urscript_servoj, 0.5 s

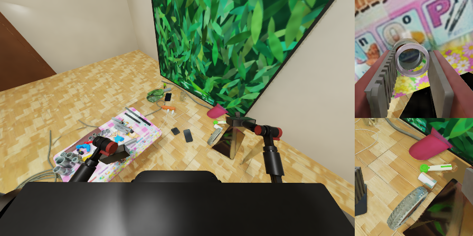R joints 113 -77 -86 -80 15 55 -7, 617 -405 159, 76 -2 -64, -1 -100 2, 70. L joints -82 -86 112 -109 -2 100 -46, 346 363 27, 1 -1 -100, 40 -92 1, 22. Torso joints 248. Base. Camera 108 0 811, 61 -1 -79, 0 -100 1
servoj([1.9805, -1.3455, -1.4937, -1.3947, 0.2652, 0.9559, -0.1292]) # right
rq_move(0) # right
servoj([-1.4375, -1.4953, 1.9531, -1.9073, -0.0264, 1.7467, -0.8060]) # left
rq_move(174) # left
set_torso([0.248])
set_base([0.000, 0.000, 0.0000])

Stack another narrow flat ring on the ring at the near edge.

servoj([-1.4356, -1.4953, 1.9526, -1.8956, -0.0254, 1.7336, -0.8054]) # left
rq_move(128) # left
set_base([0.000, 0.000, 0.0003])
